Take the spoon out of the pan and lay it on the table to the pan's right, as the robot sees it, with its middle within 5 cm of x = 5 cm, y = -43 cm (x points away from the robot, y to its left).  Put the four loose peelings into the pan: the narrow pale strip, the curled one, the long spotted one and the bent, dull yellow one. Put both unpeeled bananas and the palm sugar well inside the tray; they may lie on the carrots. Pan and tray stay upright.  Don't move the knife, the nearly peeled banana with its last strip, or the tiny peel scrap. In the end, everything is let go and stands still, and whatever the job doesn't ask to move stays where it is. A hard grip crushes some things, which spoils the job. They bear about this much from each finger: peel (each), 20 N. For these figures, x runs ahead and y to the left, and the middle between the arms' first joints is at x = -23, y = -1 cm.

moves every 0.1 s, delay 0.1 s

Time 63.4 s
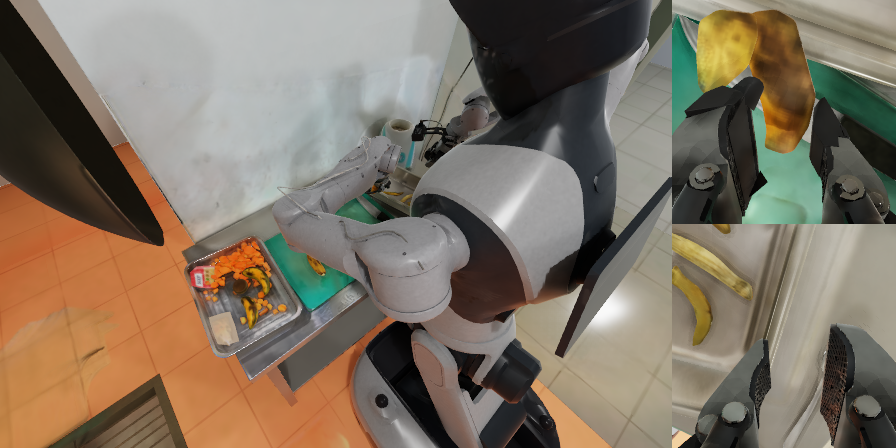C551 R588682471466593515539499592027e658567436 L536687445508590542594508466021e484625356

R524482511499508500500e517492482 L514503533504504499500
R522485510499506499500e514493484 L515506533504505499500
R518486509499506500500 L514508532504505499500
R517488509500505500500 L512514529504504499500
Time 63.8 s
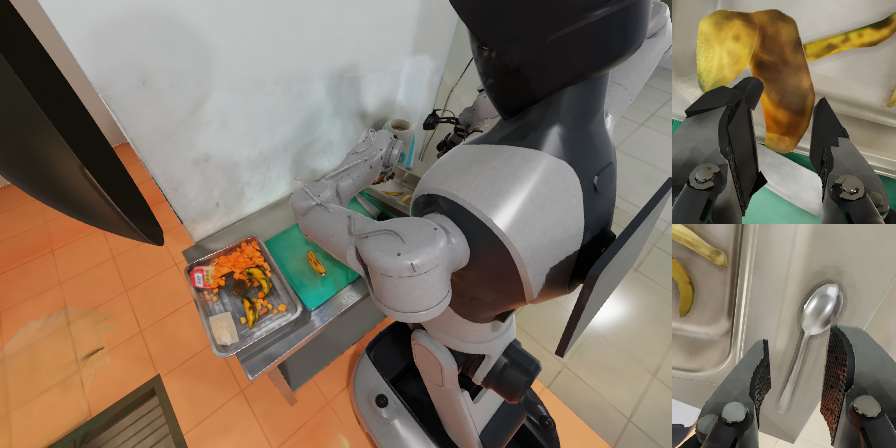C551 R597675474469594517549501587027e664563430 L542689458513587547591508460021e492625363

R517489508500504500500 L511520527504504499500
R516490507500503500500 L511524523503504499500
R510494505 L506516513
R503497503 L504517507501502500500
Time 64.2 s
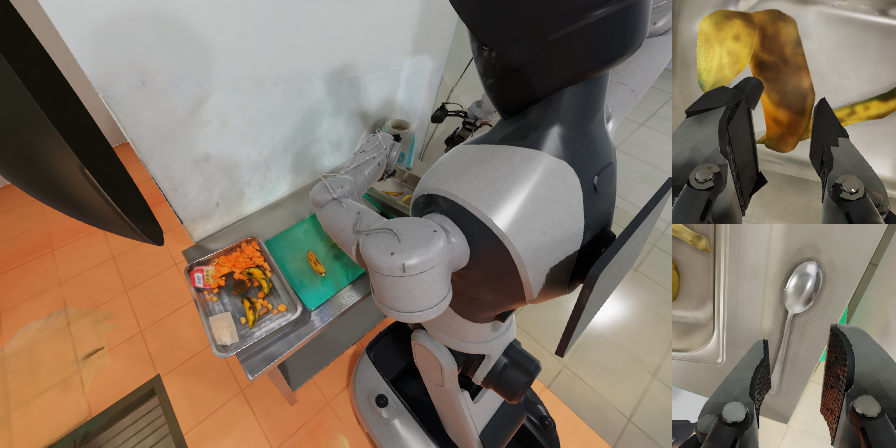C551 R604671476470594518552501585027e665559426 L547695469518584551589508455021e502626367

L504520507502503499500
L504521504501502499500
L502515503
L502513501501501500500
